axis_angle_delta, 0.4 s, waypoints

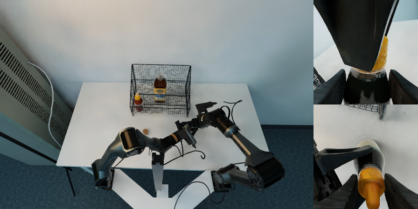R 244 -174 154, 28 18 -94, 26 -96 -11, 30. L 257 -166 104, 60 -78 -18, -79 -53 -31, 49. Camera -166 18 1010, 53 2 -85, 2 -100 -1

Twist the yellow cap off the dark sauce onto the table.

right position: -0.8 -0.3 -0.2; rotation: -0.29 -0.15 0.95 56.9; gripper: 0.0
left position: -0.1 0.0 0.0; rotation: 0.17 -0.91 -0.37 0.4; gripper: 0.5
